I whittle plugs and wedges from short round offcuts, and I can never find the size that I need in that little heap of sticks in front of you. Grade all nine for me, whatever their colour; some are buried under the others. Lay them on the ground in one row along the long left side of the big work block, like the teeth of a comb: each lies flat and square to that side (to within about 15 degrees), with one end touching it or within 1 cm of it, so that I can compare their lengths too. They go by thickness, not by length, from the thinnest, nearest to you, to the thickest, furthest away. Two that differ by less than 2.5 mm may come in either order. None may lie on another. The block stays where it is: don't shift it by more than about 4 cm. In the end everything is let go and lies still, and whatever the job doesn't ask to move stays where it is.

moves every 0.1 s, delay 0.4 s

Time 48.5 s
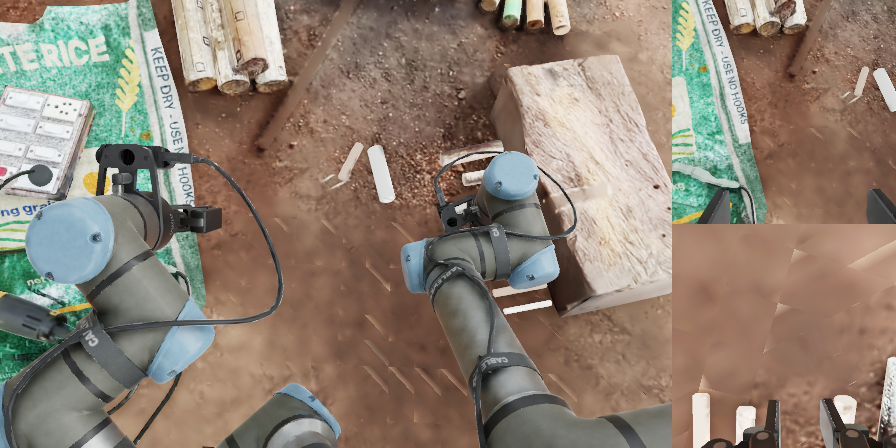C569 R557784349502600501470499595029 L437700332506589546600497494087

R440498546503473496500
R440498546502474497500
R440498545502475497500
R442499545502477497500
R443499543502480497500
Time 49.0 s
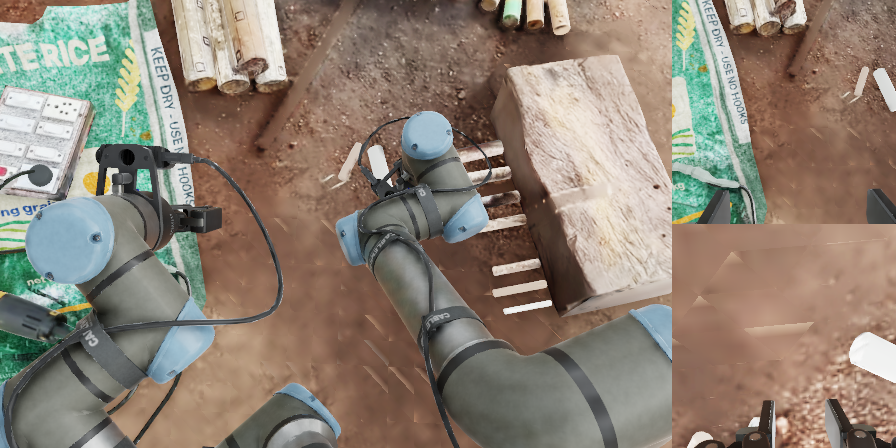C569 R530783370505600507435498576036 L437700332506589546600497494087

R455499534502486498500
R464499526501491498500
R482500513500496499500
R491500506
hold
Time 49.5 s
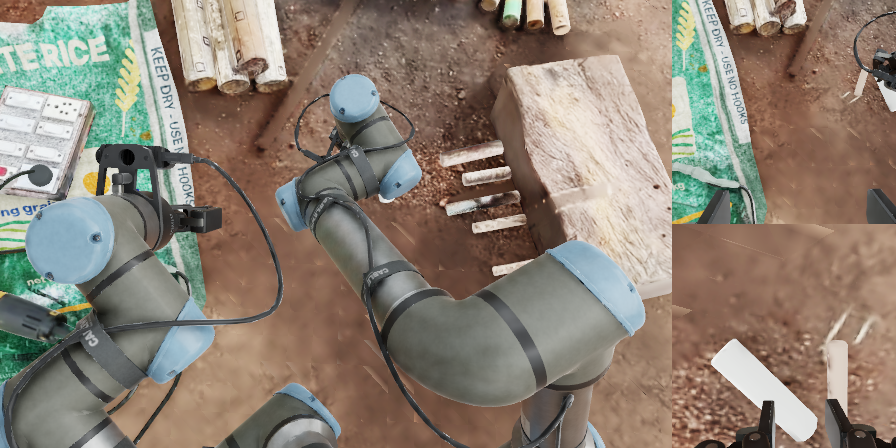C569 R504782391506599512412500547036 L437700332506589546600497494087

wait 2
R501519503
R502538505501500500500
R504548506
R504544505
R503532504
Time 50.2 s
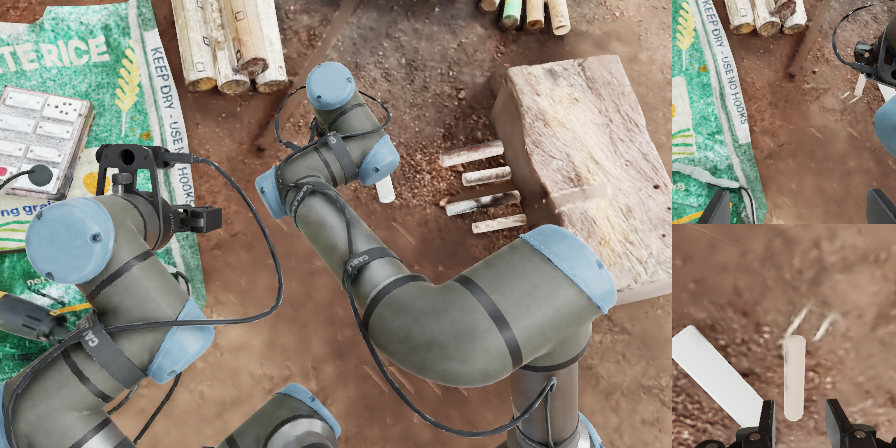C569 R497782396506599513409500542036 L437700332506589546600497494087

R502524503
R502514502
R502511501
R501505500500500499463
R501502500500500499463
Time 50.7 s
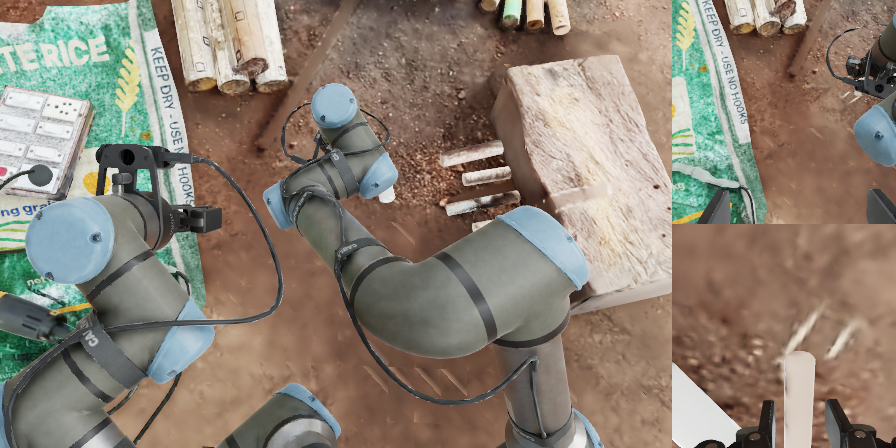C569 R498799398506599514409500542036 L437700332506589546600497494087

R500500500500500500464
R499500500500500500479
R499500500500500500480
R500500500500500500480
hold
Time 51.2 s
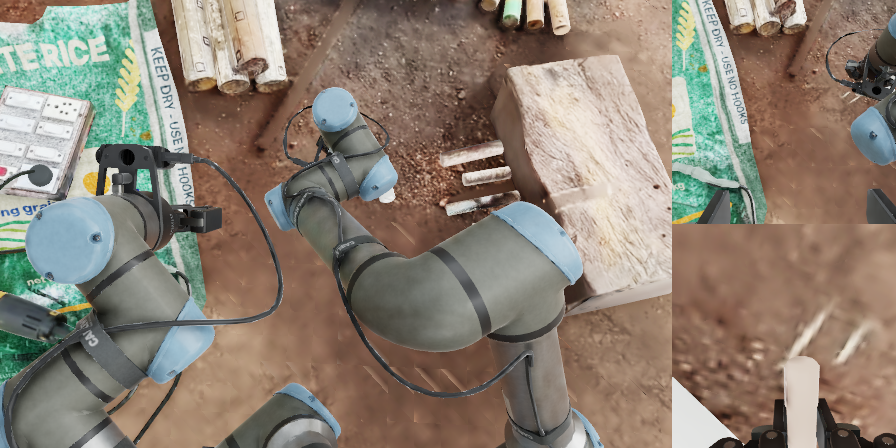C569 R499803399507599514409501542021 L437700332506589546600497494087

hold
hold
hold
R500486500
R500472500
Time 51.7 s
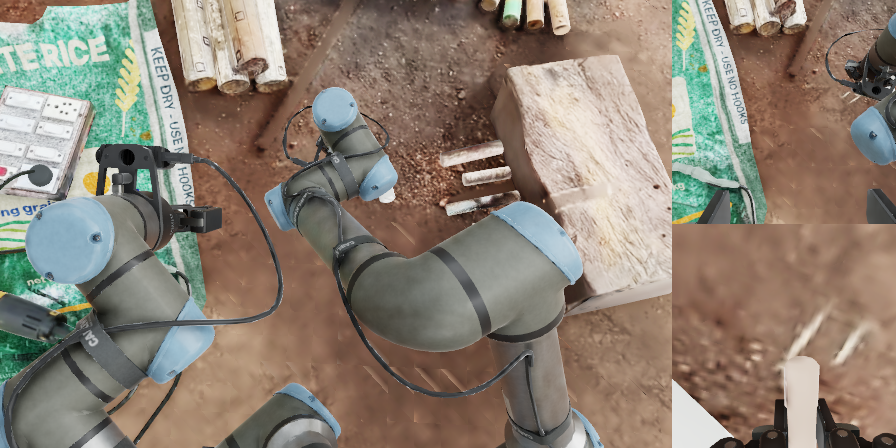C569 R498803399507599514409500542020 L437700332506589546600497494087

R516457490500504500490
R532453479501509500490
R554464466500518500490
R563479460500523500490
R570492456500529501490
R570495456500531501490
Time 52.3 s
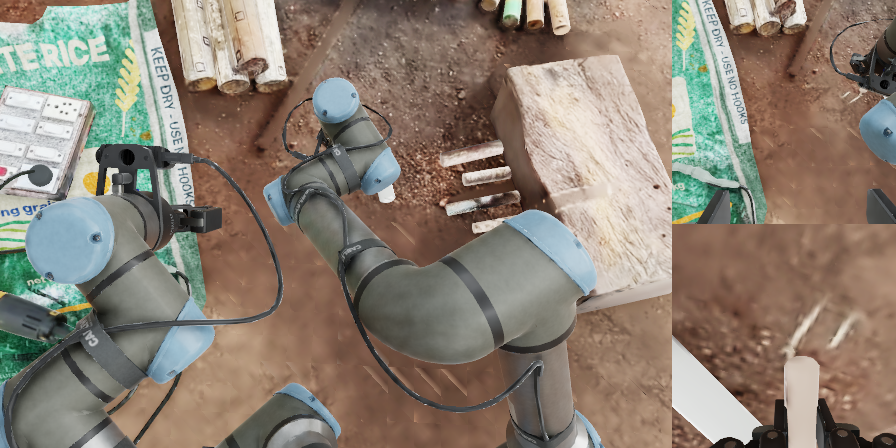C569 R501792397507599514410500544020 L437700332506589546600497494087

R569497457500533501490
R569498456500533500490
R569499455500531500490
R570499456500529500490
R568503458500523501490
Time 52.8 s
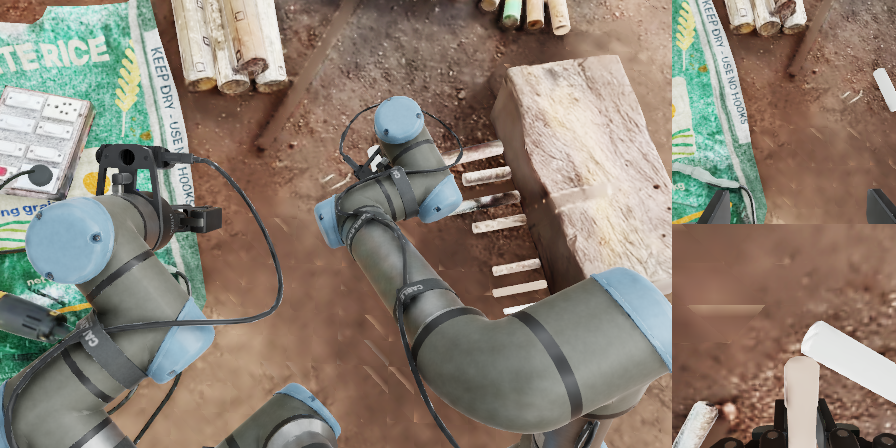C569 R530785378511599510436500577020 L437700332506589546600497494087

R567507459500519501490
R556517469500510501490
R547524478500504500490
R529530491
R520531497
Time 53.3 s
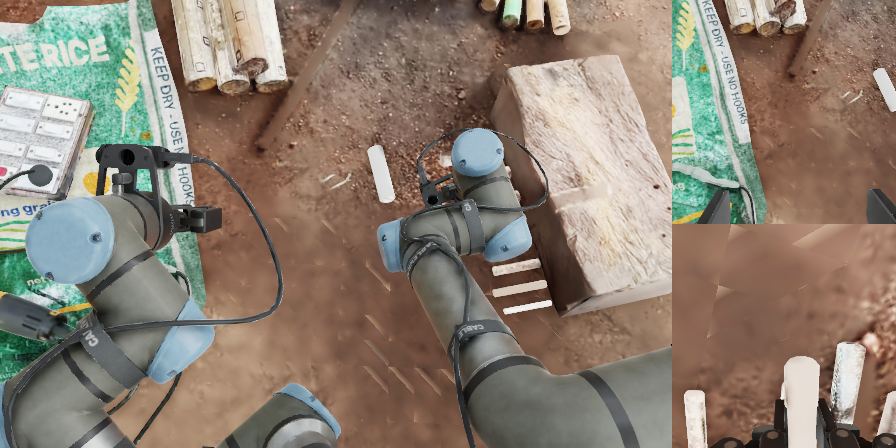C569 R561785358514599504476500597020 L437700332506589546600497494087

R511525501
R510520500
R507512500
R505509500
R503504500
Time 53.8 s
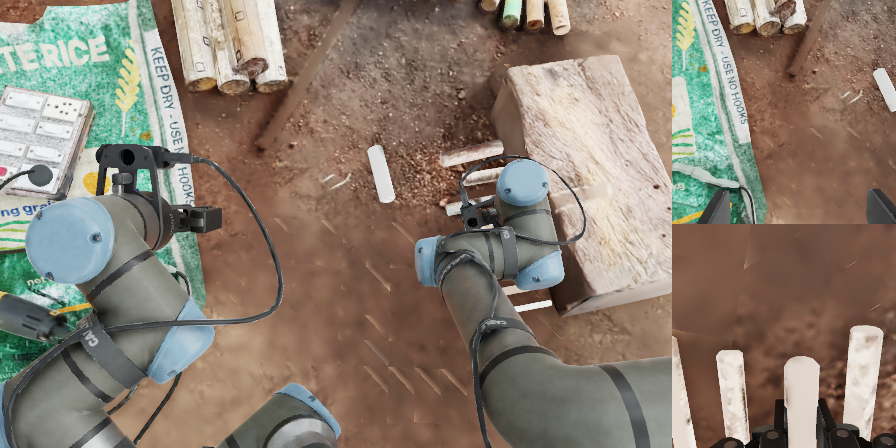C569 R578797351514599503481499598020 L437700332506589546600497494087

R502502500
hold
hold
hold
R501499500500500500514
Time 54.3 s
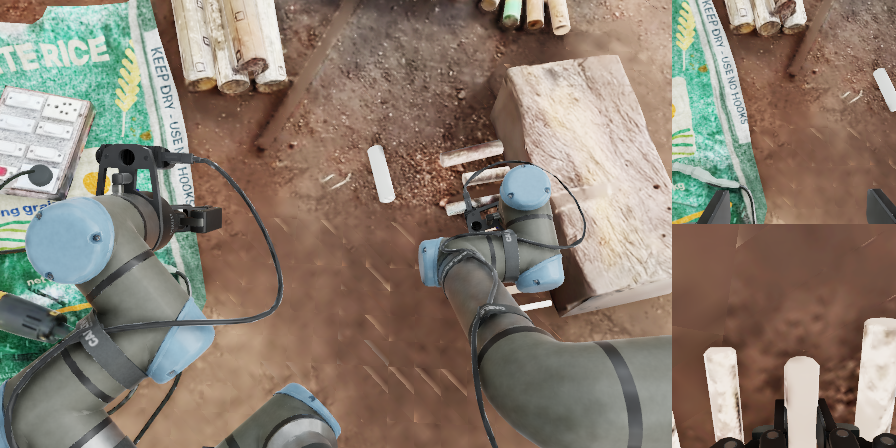C569 R580801351514599503481500598020 L437700332506589546600497494087

R500499500500500500511
R495486499500500500511
R491473498500500500505
R473458507500504500500
R459454515500508501500
R444463528502522502509
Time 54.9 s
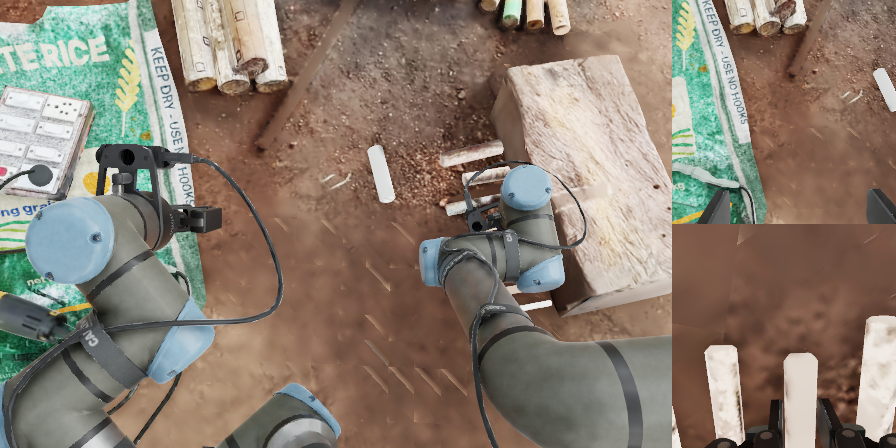C569 R580801351514599503481500598029 L437700332506589546600497494087

R441477533502534503509
R442490536502542504515
R447494533502543504506
R452497531503543504509
R453497531502543503500
